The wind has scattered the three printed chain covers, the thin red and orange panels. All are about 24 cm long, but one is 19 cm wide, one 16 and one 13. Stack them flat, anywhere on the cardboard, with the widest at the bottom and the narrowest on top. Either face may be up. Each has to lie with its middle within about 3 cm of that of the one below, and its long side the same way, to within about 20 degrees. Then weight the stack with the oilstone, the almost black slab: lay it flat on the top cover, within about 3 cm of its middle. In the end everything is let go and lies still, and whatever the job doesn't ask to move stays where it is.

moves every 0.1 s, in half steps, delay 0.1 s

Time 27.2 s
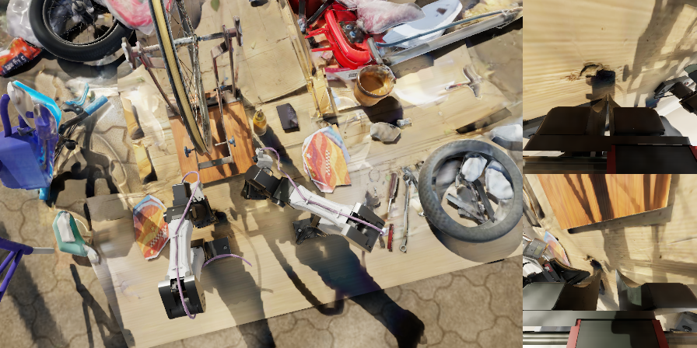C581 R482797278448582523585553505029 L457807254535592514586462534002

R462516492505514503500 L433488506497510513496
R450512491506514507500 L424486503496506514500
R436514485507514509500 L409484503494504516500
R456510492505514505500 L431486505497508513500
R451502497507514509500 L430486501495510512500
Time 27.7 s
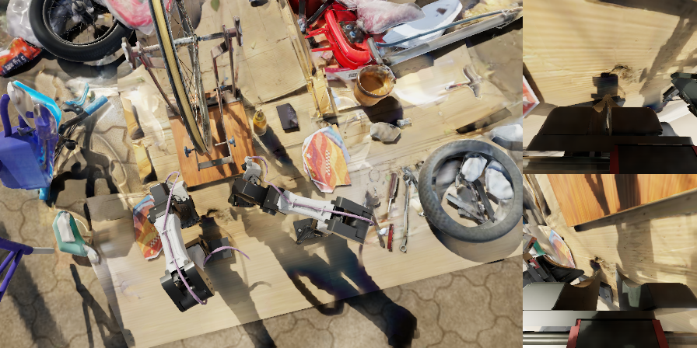C581 R471802273444579525582557503030 L442805254527595512589470536000

R435492497508514514500 L423486499493506510500
R423492491509512516500 L406484499491504513500
R439488498508510512500 L432488500494506508500
R434480502508510514500 L429488497494508508500
R423478501509510516500 L422488495492506508500
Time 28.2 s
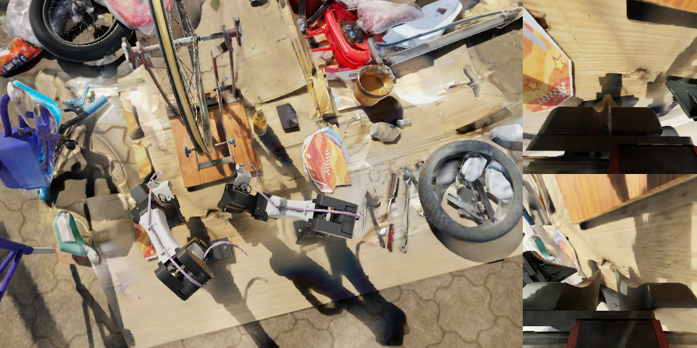C581 R461805269440575528578562501030 L429803253521597509590477536000

R411478494509510518500 L406486497493504510500
R435482499508510514500 L431488499494506508500
R434480502508510514500 L432488494493504506500
R423478501509508516500 L423488492491502507500
R409478494509506518500 L407488493492500508500
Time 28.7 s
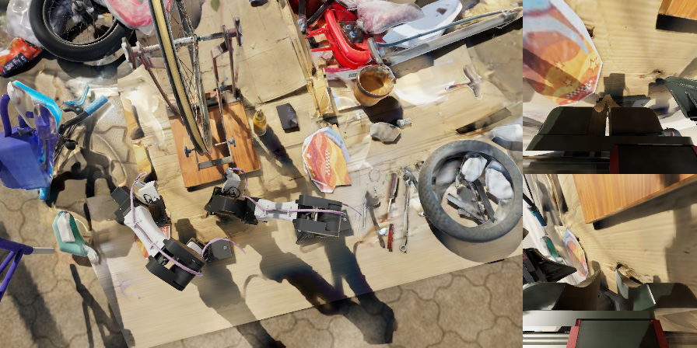C581 R448805266435569531573568502030 L415801251515599506591483537000

R435480497508506514500 L432490496493504506500
R436482501508506512500 L432490494493504506500
R424480503509506516500 L421490493494502508500
R408480497509506518500 L406488491493498510500
R435484497508506512500 L429492493493500506500
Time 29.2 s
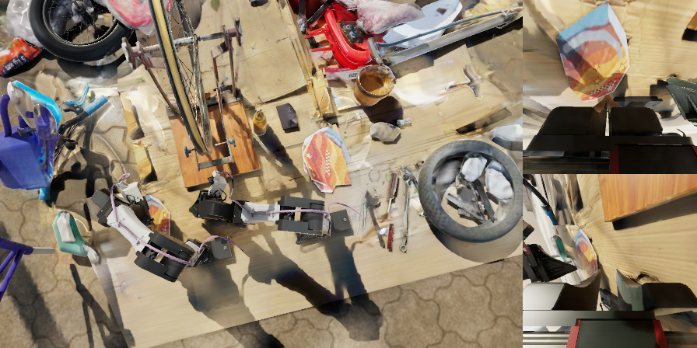C581 R434804265429562532567575504030 L400799250509600504592490539000

R439490498507506510500 L438504493493500506500
R438490503506506513500 L442516493495500505500
R436494501506506513500 L442520491495498504500
R446496499505504509500 L445516495495500504500
R461490501506504507500 L458510499
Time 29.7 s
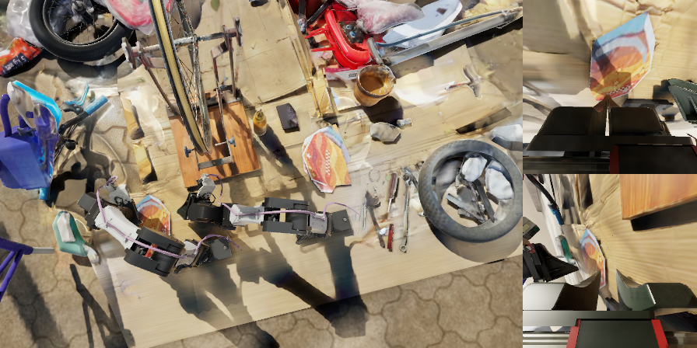C581 R423806263425558533563578505030 L390801247505600501591495540000

R465488501506504507500 L471516502
R468490503506506507500 L480520503
R469494502505506505500 L486524502
R473496501505504505500 L494528500
R472492504504504505500 L498532499496498495500
